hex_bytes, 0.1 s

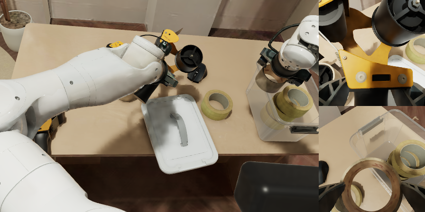R 469 594 591, 26 86 43, 83 3 -56, 83. L 114 656 585, 33 76 56, 84 4 -54, 46. Camera 853, 14 81 57, 99 -17 0

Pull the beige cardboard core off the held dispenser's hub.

7CF79D82C80F8027E283C800800800800800800FD8
